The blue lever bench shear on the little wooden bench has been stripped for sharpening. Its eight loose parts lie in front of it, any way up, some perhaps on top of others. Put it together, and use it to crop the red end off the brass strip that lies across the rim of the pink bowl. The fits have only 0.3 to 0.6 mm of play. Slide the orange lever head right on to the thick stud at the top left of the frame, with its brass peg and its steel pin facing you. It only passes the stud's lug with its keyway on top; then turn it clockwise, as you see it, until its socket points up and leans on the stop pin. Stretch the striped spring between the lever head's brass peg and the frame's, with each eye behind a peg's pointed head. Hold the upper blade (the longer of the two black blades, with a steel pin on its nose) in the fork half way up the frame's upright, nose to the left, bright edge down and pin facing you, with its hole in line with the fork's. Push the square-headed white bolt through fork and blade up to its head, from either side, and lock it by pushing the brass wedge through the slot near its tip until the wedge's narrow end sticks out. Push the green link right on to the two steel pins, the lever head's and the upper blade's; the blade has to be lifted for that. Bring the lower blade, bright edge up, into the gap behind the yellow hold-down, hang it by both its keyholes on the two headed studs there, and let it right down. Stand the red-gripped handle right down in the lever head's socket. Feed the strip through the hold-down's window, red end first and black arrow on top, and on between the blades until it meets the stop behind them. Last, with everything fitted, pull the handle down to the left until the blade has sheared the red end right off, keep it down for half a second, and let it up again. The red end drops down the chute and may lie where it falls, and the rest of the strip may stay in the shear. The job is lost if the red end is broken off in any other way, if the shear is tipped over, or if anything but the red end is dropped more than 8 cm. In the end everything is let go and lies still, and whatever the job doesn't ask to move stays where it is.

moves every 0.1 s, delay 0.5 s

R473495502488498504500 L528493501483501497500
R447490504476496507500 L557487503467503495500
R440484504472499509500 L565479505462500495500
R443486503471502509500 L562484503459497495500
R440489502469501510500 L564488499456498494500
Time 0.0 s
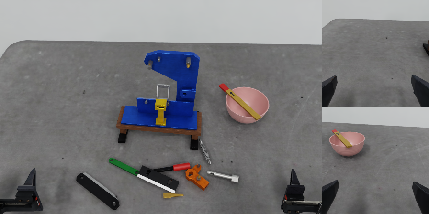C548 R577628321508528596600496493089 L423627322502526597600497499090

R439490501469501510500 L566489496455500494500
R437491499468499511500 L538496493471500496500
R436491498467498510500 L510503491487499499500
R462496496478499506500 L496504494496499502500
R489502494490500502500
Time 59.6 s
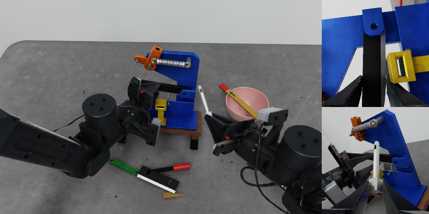C548 R520612345440512579569558543016 L497618373560506580488599502029

R503502514497502502490
R500501505
R497502499
R498501500
hold
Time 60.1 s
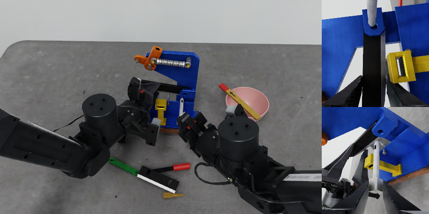C548 R510620352453531582550587496016 L497618373560506580488599502029

hold
hold
hold
hold
hold
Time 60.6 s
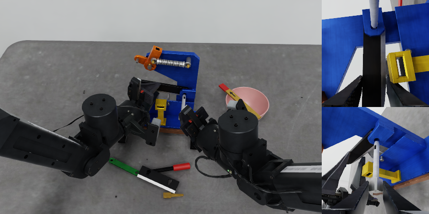C548 R510620353453531582549587495016 L497618373560506580488599502029

hold
R501500501
R502499503500500499490
R502499503
hold
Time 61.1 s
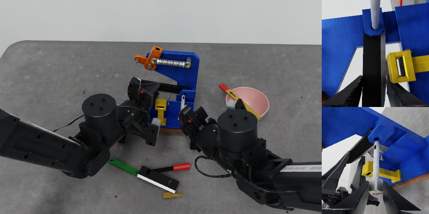C548 R510621353452531582549587495016 L497618373560506580488599502029

hold
hold
R502500500
R502500500
hold
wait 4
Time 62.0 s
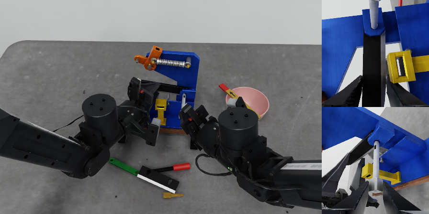C548 R511620354452532582550587495016 L497618373560506580488599502029

R501500501
hold
R500500502
hold
R500500505
R500500508
R500500506
R500500506
R501500508
R501500506
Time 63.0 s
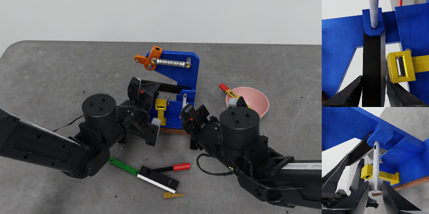C548 R511620354452532582550587495016 L497618373560506580488599502029

R500500506
R501500508
R501500507
R500500507
R501500508
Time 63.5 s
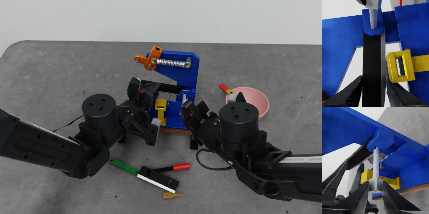C548 R511620357452532582550587495016 L497618373560506580488599502029

R501500507
R500500507
R500500508
R500500506
R501500506
